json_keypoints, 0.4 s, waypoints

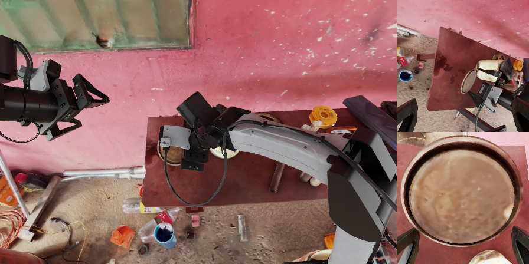R 341 36 92, 29 40 -87, 96 -10 27, 96. L 334 239 289, 47 -46 -75, 17 -79 59, 98. Camera -2 17 693, 55 -3 -83, -6 -100 0
{"right": {"points": [305.8, -12.9, 196.2, 285.3, 41.4, 76.3, 396.2, 29.8, 108.1]}, "left": {"points": [276.8, 294.2, 379.1, 343.8, 192.7, 323.4, 323.3, 286.2, 254.0]}}

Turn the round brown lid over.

{"right": {"points": [289.1, -62.9, 224.1, 282.7, 21.4, 121.5, 385.4, 11.9, 171.1]}, "left": {"points": [293.2, 255.8, 361.8, 354.2, 140.4, 332.6, 314.5, 203.2, 240.7]}}
